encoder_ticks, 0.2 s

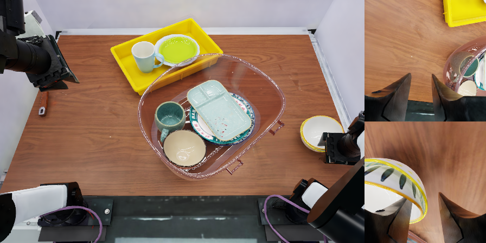R joints -41 60 32 -42 2 57, 162 -418 51, 21 -26 -94, -96 12 -25, 37. L joints 2 69 82 -68 5 -23, 267 288 263, 57 -6 -82, 31 -91 28, 29. Camera -122 4 722, 51 1 -86, 0 -100 -1
1577,2734,2412,1566,2074,2695,37,2066,2831,2985,1275,2100,1787,29

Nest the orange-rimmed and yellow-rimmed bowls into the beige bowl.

1588,2732,2413,1572,2090,2714,0,2066,2831,2985,1275,2100,1787,28
